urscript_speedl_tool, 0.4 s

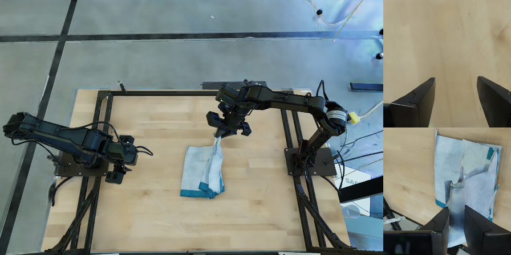R 120 876 359, -45 82 -37, 88 47 -4, 12. L -242 936 258, 31 95 -5, -17 0 -98, 39. Camera 1049, 1 91 41, 100 -1 0

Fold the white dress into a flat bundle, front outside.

speedl(in_tool([-0.006, 0.051, -0.027, 0.22, -0.05, -0.05]), a=5) # right
rq_move(255) # right
speedl(in_tool([0.000, 0.000, 0.000, 0.00, 0.00, 0.00]), a=5) # left
rq_move(133) # left
